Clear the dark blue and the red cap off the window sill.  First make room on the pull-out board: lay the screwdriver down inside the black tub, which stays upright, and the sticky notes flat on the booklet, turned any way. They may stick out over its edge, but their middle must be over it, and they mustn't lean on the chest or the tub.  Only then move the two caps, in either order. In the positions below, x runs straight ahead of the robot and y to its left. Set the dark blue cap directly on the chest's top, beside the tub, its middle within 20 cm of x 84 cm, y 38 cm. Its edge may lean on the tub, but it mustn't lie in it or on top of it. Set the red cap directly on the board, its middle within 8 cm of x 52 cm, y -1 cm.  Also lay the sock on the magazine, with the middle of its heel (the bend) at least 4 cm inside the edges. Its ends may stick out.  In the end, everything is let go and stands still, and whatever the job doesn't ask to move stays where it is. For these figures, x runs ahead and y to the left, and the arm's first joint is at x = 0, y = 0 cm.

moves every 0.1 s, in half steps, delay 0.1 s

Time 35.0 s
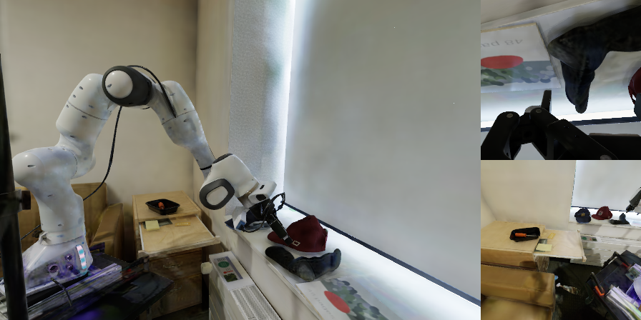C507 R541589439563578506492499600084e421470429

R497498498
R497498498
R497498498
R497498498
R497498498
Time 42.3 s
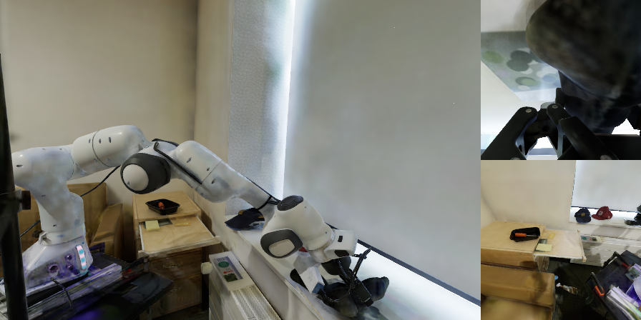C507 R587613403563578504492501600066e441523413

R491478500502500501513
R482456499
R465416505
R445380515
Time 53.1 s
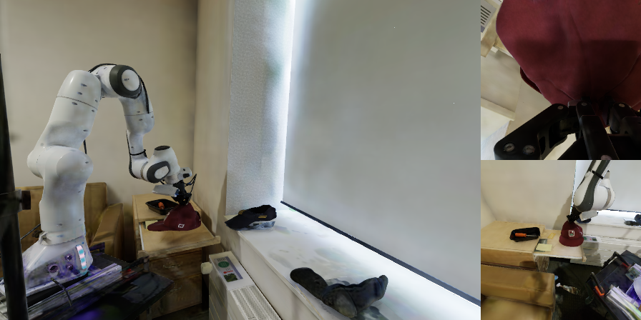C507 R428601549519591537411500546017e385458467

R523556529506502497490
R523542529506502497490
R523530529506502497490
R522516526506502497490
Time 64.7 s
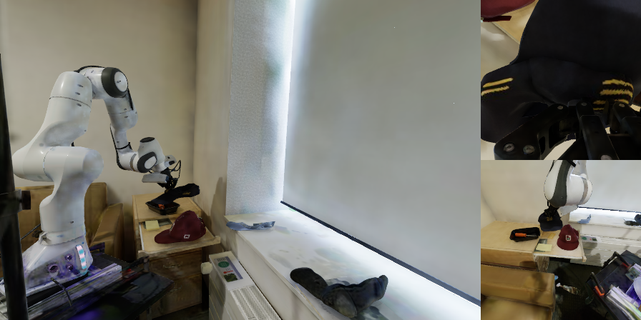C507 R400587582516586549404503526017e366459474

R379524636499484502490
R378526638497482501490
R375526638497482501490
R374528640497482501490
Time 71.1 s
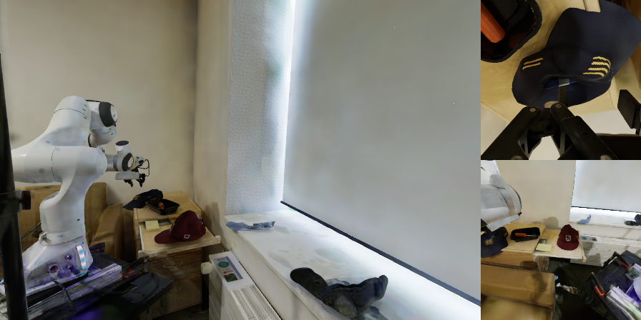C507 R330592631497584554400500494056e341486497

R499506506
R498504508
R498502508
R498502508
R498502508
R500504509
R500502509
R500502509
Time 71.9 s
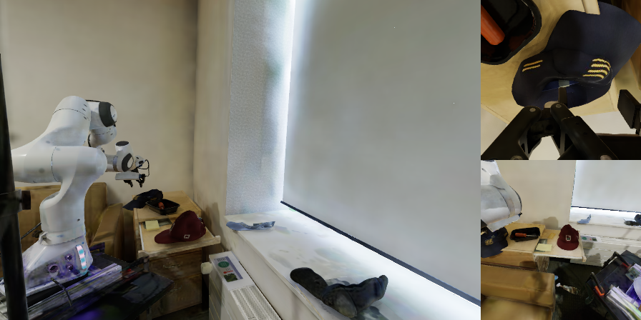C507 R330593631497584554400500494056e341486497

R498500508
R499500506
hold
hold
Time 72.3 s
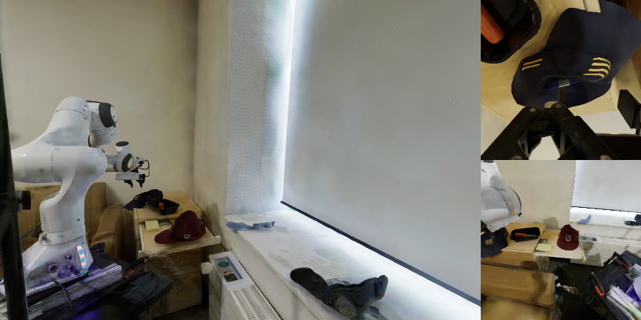C507 R330593632497584554400500494056e341487497

hold
hold
hold
hold
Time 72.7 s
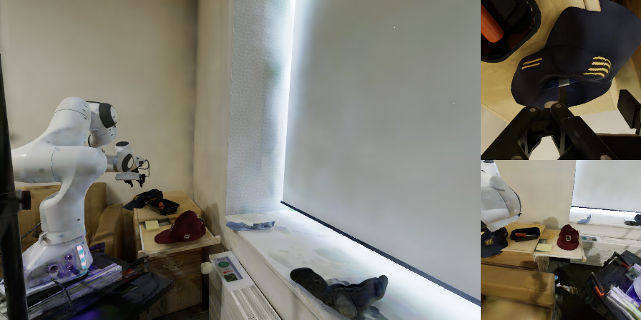C507 R330593632497584555400500494056e341487497

hold
hold
hold
hold
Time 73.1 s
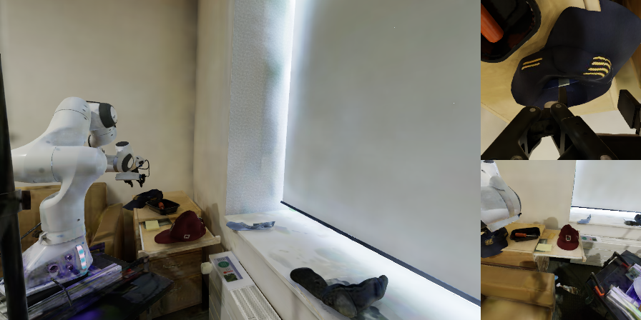C507 R330593632497584555400500494056e341487497

hold
hold
hold
hold
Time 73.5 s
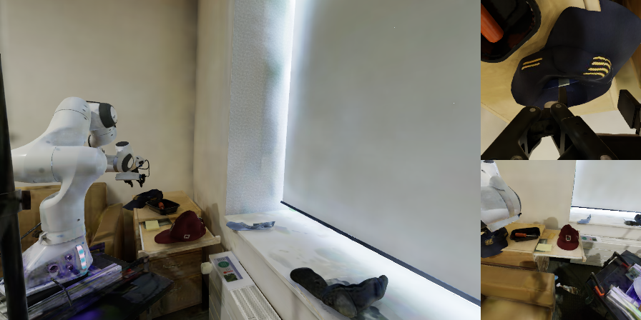C507 R330593632497584555400500494056e341487497

hold
hold
hold
hold
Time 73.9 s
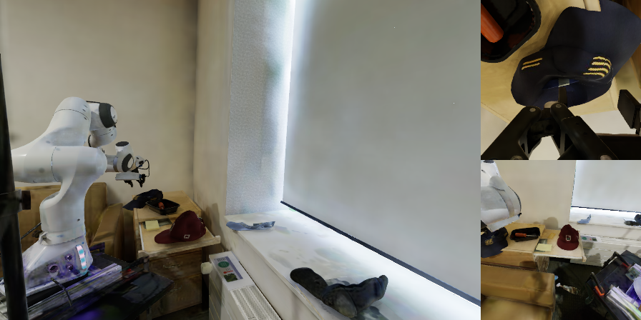C507 R330593632497584555400500494056e341487497

done
